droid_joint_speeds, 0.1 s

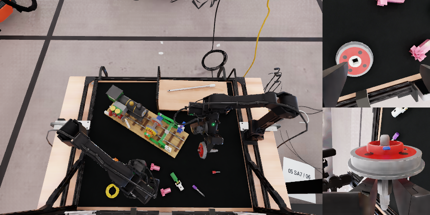R joints -7 90 64 -68 -53 -13, -106 -189 184, -79 7 -61, 61 12 -78, 16. L joints -37 118 97 -59 -7 -114, -246 98 106, -1 -21 -98, -21 -96 20, 79. Camera -297 6 1043, 41 1 -91, 1 -100 -1

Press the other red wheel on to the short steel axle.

[0.00, 0.00, 0.00, 0.00, 0.00, 0.00, 1.00, -0.06, 0.15, 0.18, -0.28, 0.15, -0.07, 0.00]
